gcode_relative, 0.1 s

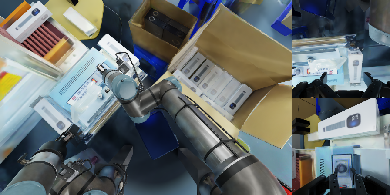R 542 304 117, 37 49 -79, -52 -59 -62, 34. L 258 393 250, 30 32 -90, -73 68 0, 88. Camera 343 73 780, 14 3 -99, 5 -100 -2

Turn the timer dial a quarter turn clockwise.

T1 G91 G1 X1.9 Y2.0 Z-3.8 A0.0 B0.0 C0.0 S34.1
